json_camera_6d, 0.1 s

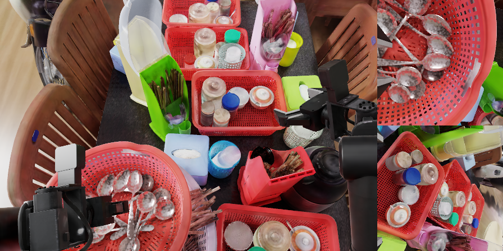R 254 -61 741, -44 -30 85, 84 -48 26, 107. L -163 187 653, 26 19 95, 95 -22 -22, 40. Camera 880, 0 -48 -88
{"right": {"position": [0.254, -0.061, 0.741], "rotation": [-0.325, -0.828, -0.458, 0.839, -0.476, 0.264], "gripper": 0.107}, "left": {"position": [-0.163, 0.187, 0.653], "rotation": [-0.168, -0.957, 0.235, 0.950, -0.221, -0.221], "gripper": 0.040}}

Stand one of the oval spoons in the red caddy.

{"right": {"position": [0.254, -0.061, 0.741], "rotation": [-0.325, -0.828, -0.458, 0.839, -0.476, 0.264], "gripper": 0.107}, "left": {"position": [-0.159, 0.189, 0.661], "rotation": [-0.166, -0.958, 0.232, 0.956, -0.214, -0.199], "gripper": 0.040}}
